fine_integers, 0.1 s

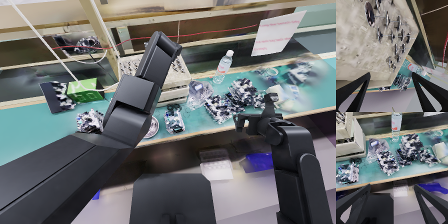R 445 -284 209, 70 0 -71, 0 -100 -1, 99. L 716 10 243, 47 -32 -82, 61 -55 57, 93. Base. Camera 219 24 647, 50 1 -87, 0 -100 -1
44490,-28378,20900,-28993,79,-11943,9910,71568,968,24347,23508,10855,4174,9312,0,0,0

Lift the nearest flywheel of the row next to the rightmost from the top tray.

44489,-28369,20885,-28981,82,-11937,9910,71586,1023,24347,23508,10855,4174,9100,0,0,4
